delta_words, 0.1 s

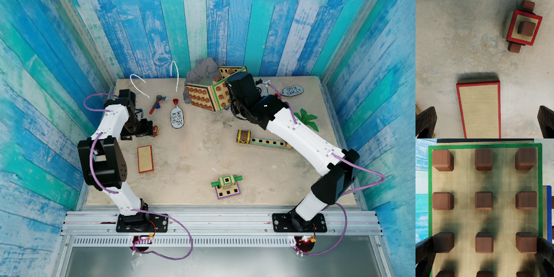R 83 631 557, -13 52 84, 29 83 -47, 77. L -309 848 497, 2 99 10, 99 -3 16, 87. Camera 943, -2 87 49, 100 2 0

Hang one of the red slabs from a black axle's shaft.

R right 5 up 1 away 2 tipaway 1 cw 2 tipright 1 close 41 L left 4 down 18 near 24 tipnear 6 ccw 2 open 1
